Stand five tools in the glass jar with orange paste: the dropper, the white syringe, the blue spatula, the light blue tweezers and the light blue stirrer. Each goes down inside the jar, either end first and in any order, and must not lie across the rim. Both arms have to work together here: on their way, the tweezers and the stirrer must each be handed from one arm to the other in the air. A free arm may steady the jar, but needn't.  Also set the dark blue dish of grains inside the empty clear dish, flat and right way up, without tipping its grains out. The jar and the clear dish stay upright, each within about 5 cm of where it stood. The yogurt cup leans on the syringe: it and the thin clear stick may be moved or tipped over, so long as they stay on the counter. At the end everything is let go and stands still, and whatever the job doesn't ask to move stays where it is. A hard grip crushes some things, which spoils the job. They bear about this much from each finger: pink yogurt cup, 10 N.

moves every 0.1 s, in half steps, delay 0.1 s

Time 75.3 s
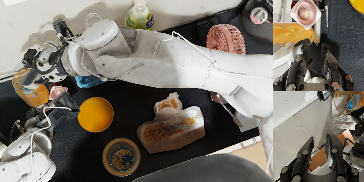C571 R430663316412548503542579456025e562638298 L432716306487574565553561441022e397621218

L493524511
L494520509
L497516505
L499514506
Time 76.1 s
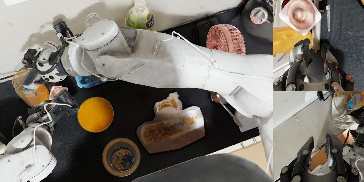C571 R430663316412548503542579456025e562638298 L430721310486574565553561441022e399624222

L500506500
L502504499
L502504499
L502502499
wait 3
R500500500500500500511 L500502498498500500487
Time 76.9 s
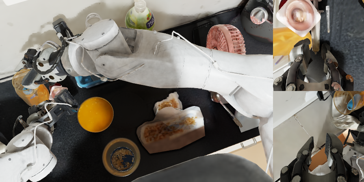C571 R430663316412548503542579456026e562638298 L430722310486575565553561441022e399624222

R500500500500500500511 L500500498498500500487
R500500500500500500507 L500500500500498502492
hold
hold
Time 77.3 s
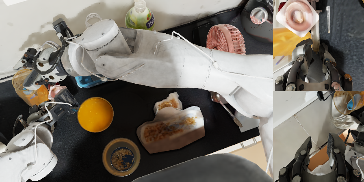C571 R430663316412548503542579456035e562638298 L430722311486575565553561441014e399624223

hold
L499502498498500500505
R500500498506496499500 L511492482
R502500499513490499500 L522482468
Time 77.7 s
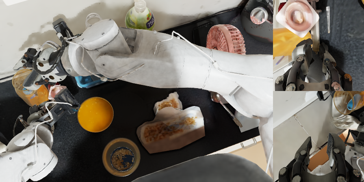C571 R430663316412548503543580457035e562638298 L431722310486575564553561441013e399624222

R507500498521484497500 L525476473510498492500
R508502500530480497500 L518474486521496482500
R509502498532478497500 L509480488524494479500
R509502498530478497500 L507484489526492478500
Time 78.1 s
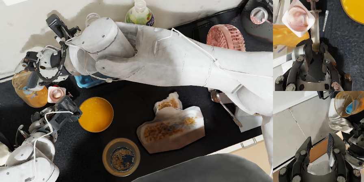C571 R431663315413550499548585477035e563634298 L435717305491570571559561447013e396625216

R510502500530478497500 L504482493526492478500
R510502502530480495500 L499480494524494477500
R510502500530480495500 L496472501526494478500
R509500498530478497500 L491468502526492478500
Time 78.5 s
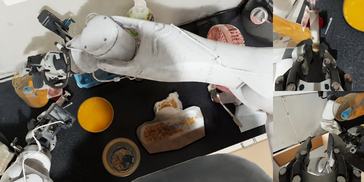C571 R433664315415553497552585504035e563629298 L436713304498557582571559461013e392629207

R509504498530476495500 L488460505526494478500e488524448
R508504500530478495500 L484454506526494478500e490522448
R506504501530478495500 L478444505526494478500
R506506501530478495500 L474436504528494480500
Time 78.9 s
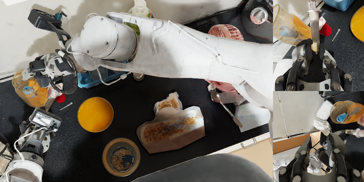C571 R435665314418556494552579532035e563624298 L434705305503540591582552475013e390633197

R505508503530478495500 L467438502528492480500
R503510505530478495500 L463446499526490478500
R497512505530478497500 L458462510524490479500
R495512505530478497500 L455474522521490482500
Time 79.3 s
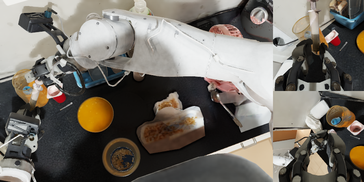C571 R436667315420560494547568556035e561620297 L428693305503522598591541488013e389634189

R496508501517488498500 L469488517512494493500
R492506500517488498500 L490496506
R485512501527480500500
R480516497518486500500 L499496504500500500514
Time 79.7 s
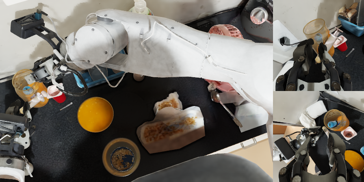C571 R435669316422562495540556572035e558619295 L423691308501515599593536494009e390635189

R480518497 L499496504
R480514497 L497496503502498500495
R484514498 L498496501502498500488
R486510499 L500498502500500500492
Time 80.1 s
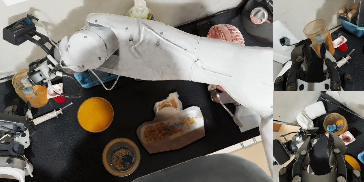C571 R431672315422563495537552576035e554619294 L423691308501514599593536494014e390635189

R488510497
R488510497
R488510497
R488508497
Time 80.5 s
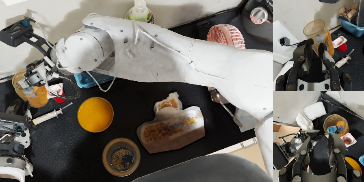C571 R429673315422563495537552576035e552621294 L424691308501515599593536494009e390635189

R492504498
R497502497
hold
hold
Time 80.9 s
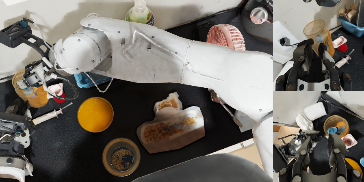C571 R428674315422563495537552576035e551621294 L424691308501514599593536494009e390635189

R509486504 L501506496495504503519
R520468511500496502500 L499510494488508505519
R532448520499496504500 L498518489481514510512
R535440525499496506500 L499520487477518511500
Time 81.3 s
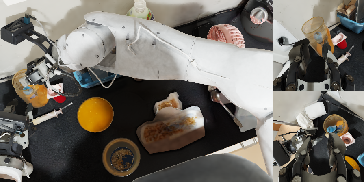C571 R431671317422563494536553577035e553620294 L423693307505521598591538487027e389634187

R523460516 L498512491484510506500
R507484506 L496512493484510508500
R499498496 L501524488476518513500
R497498495 L497524489474520514500
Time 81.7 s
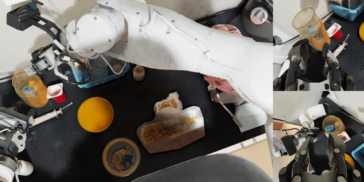C571 R435664320421561493534554577035e557617295 L424697305513536592587541472027e389631184

R497498495 L494524490474518514500
R497498495 L496522491474518514500
R499498496 L498522491474518514500
L499518494474518514500
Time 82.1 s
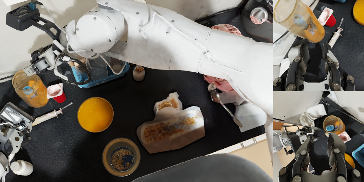C571 R435664319421561492534554577035e557617295 L423703302521556580577542452027e389629185

L499518496474518514500
L499516498474518514500
L499516498474518514500
L500514498474520514500
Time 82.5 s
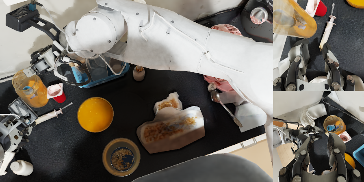C571 R435664319421561492534554577035e557617295 L423707300524573564565537434027e390627190

L500514500474518514500
L500506502485510509500
L500506502488510507500e504504524
L499512496480514507500e506504532
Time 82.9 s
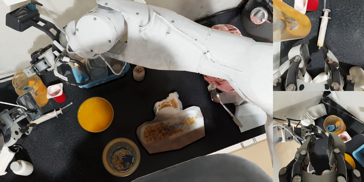C571 R435664319421561492534554577035e557617295 L423710299523584550555531422027e391625198

L502512499482512506500
L498512500481512510500
L499514498479516511500
L500508502484512508500
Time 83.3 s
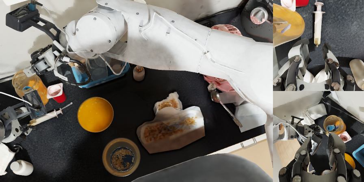C571 R435664319421561492534554577035e557617295 L422712298522591535545522413027e392624205

L498506500493504504500
hold
L500502498
hold
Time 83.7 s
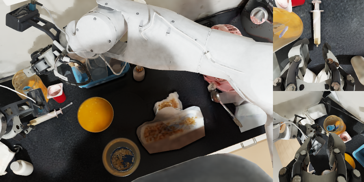C571 R435664319421561492534554577035e557617295 L422713299520593529542519411027e393624209

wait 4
L502516499
L502530499500498498500
L503526497
L500522500
L503522505
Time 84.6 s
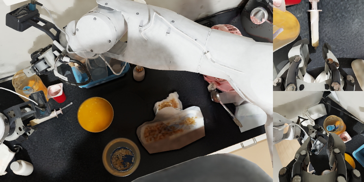C571 R435664319421561492534554577035e557617295 L423717298521593530542519411027e393625210

L501524502
L501520502
L501516504
L501510502
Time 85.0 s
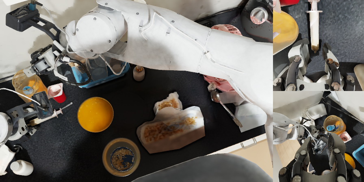C571 R435664319421561492534554577035e557617295 L423720299521593530542519411027e394627212

L500510502
L500512502
L501514502
L501512502
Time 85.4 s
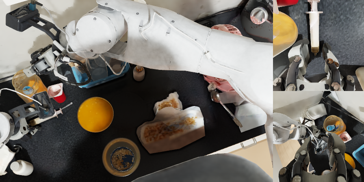C571 R435664319421561492534554577035e557617295 L423722300521593530542519411027e394627213

L500506502
hold
hold
hold
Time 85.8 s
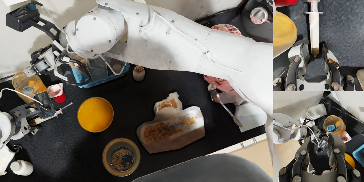C571 R435664319421561492534554577035e557617295 L423723300521593530542519411027e395628213

L500502500500500500482
L500502498500500500482
L500500500500500500488
L500500500500500500493
